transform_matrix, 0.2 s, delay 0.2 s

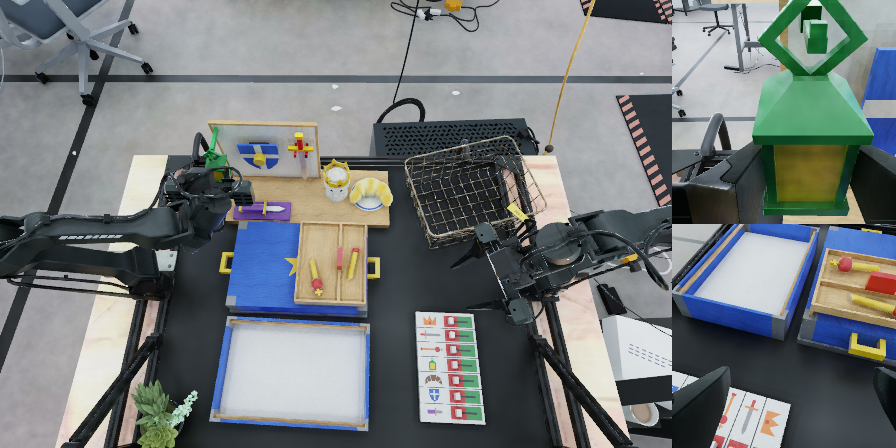R -57 -229 211, -20 81 -56, 97 24 0, 77. L 226 292 168, 96 -2 -27, -2 -100 0, 39. Camera -248 13 910, 42 0 -91, 0 -100 0
right matrix: -0.136 0.971 -0.196 -0.057 0.541 0.238 0.806 -0.229 0.830 0.004 -0.558 0.211; gripper: 0.077
left matrix: 0.270 -0.020 0.963 0.226 -0.003 -1.000 -0.020 0.292 0.963 0.002 -0.270 0.168; gripper: 0.039

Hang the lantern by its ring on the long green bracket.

right matrix: -0.137 0.971 -0.194 -0.057 0.542 0.237 0.806 -0.229 0.829 0.005 -0.559 0.211; gripper: 0.078
left matrix: 0.272 -0.019 0.962 0.226 -0.002 -1.000 -0.019 0.292 0.962 0.003 -0.272 0.160; gripper: 0.000
